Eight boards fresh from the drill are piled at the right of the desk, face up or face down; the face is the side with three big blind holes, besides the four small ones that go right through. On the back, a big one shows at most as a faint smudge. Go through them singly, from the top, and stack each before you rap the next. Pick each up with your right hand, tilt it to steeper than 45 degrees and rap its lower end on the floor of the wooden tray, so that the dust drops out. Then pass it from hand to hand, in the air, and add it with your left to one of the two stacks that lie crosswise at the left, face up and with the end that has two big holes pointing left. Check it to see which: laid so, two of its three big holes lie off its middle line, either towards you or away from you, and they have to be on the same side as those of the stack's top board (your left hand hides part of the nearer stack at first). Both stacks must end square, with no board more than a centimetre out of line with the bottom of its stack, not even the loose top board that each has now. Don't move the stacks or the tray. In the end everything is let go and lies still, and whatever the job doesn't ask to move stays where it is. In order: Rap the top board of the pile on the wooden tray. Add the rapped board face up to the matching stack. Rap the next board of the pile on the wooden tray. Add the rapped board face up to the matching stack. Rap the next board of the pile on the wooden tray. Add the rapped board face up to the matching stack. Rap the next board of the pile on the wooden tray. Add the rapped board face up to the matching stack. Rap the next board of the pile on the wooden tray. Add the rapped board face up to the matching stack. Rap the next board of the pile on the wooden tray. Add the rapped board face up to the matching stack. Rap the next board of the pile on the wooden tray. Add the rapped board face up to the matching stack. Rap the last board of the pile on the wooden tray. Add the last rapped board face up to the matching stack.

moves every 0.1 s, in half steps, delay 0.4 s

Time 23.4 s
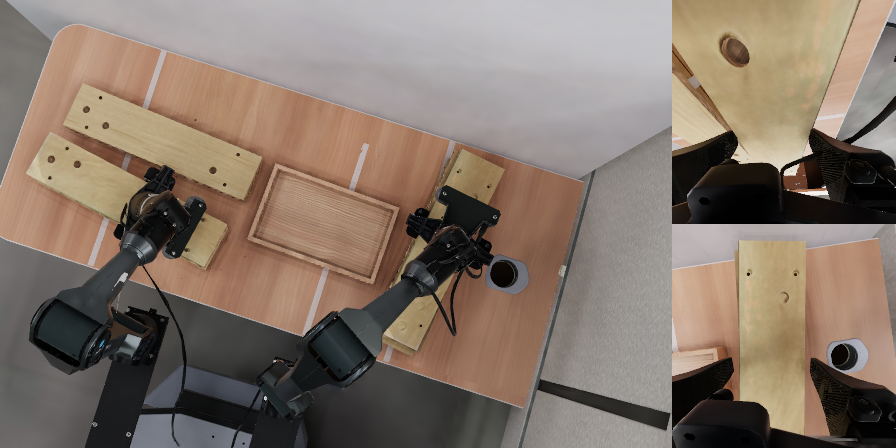C582 R550863294511597522590500455099 L404863305456588520456498410091

R503514508 L493516492
R504508507 L494516494
R504502507 L494518494
R504500507 L494518494
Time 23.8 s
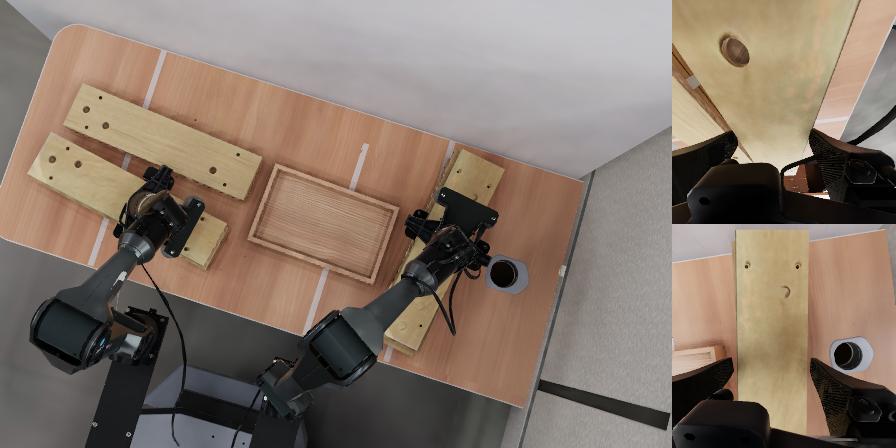C582 R550865293510597521590500455099 L404864305458588520456500410091

R504498507 L492518494
R504498507 L492518494
R504498505 L492520494
R501500504 L492520494
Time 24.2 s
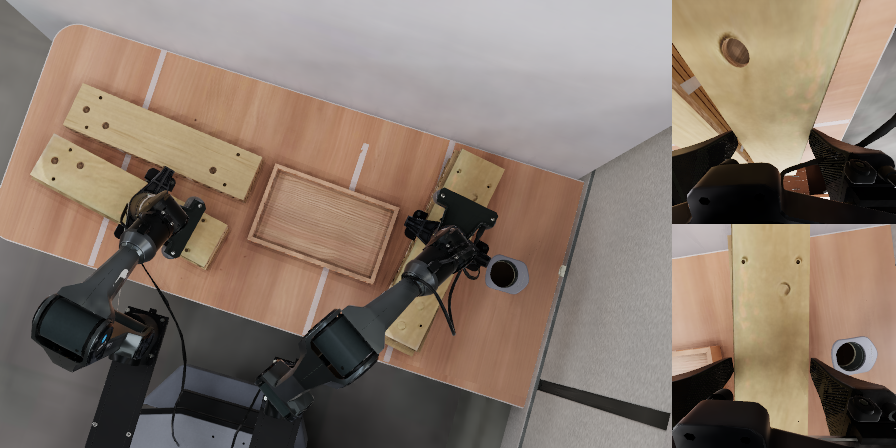C582 R550866293510597521589500455099 L404867305458589520455499410091

L492520494
L493518492
L493520492
L495516491
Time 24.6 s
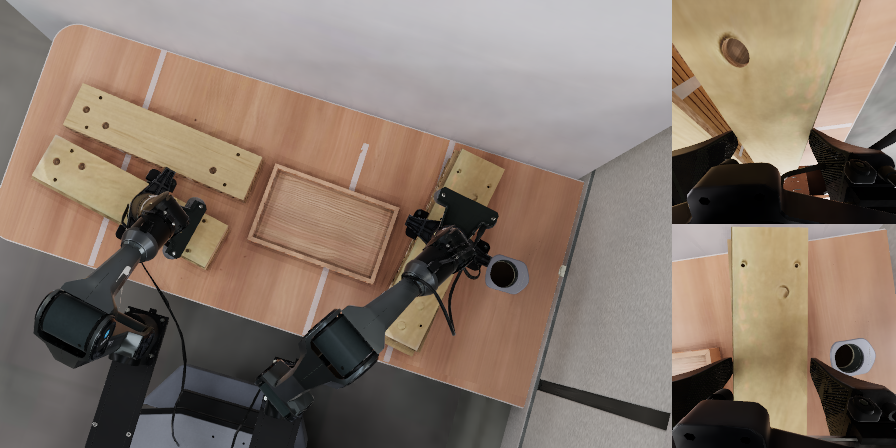C582 R550866294511597522589500455099 L404869305458589520455499410091

L496512493
L500500500500500500490
hold
hold
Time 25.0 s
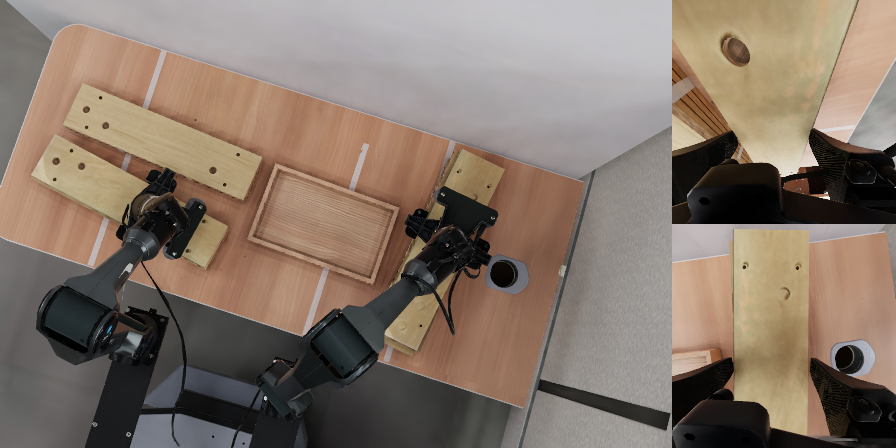C582 R550866294511597522590500456099 L403871305457588520455499411091

hold
L500496500
L500492500
L499492496
L500500500
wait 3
L500494500
L500490500
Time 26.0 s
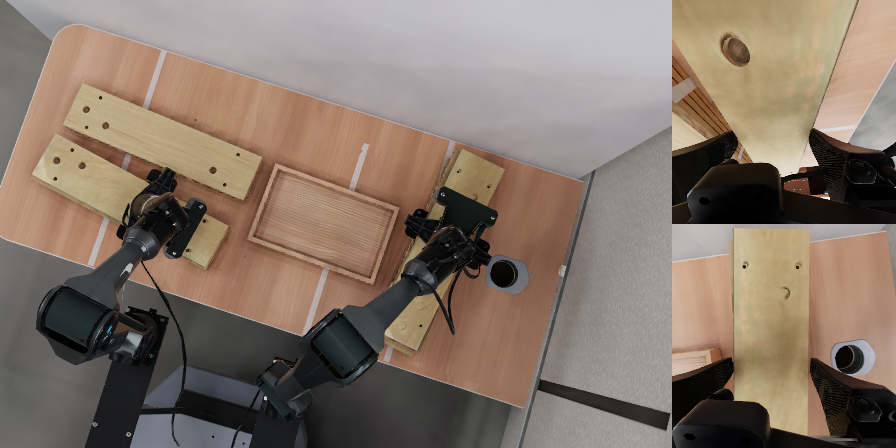C582 R550866294511597522590500456099 L404870305458588520455499411091

L496490495
L492492488
L490494489
L490498489
L491504486
L491508486
L492506488
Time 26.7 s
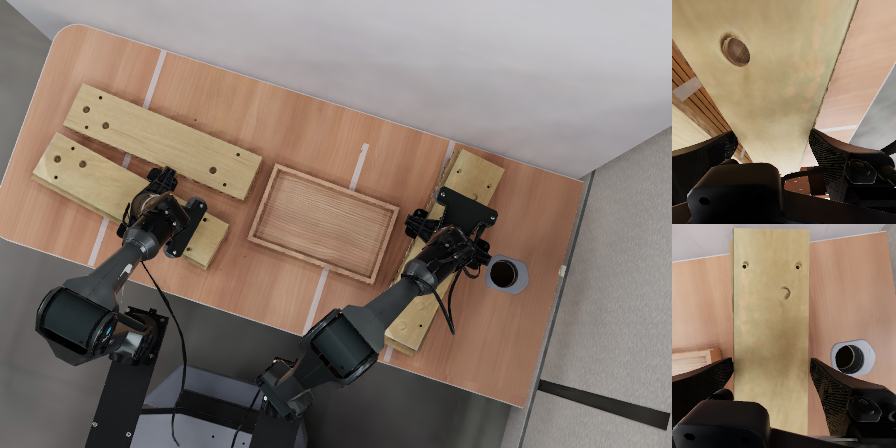C582 R550866294511597522590500456099 L404870306459589521455500411091

L492504490
L494504494
L494504494
L495504491
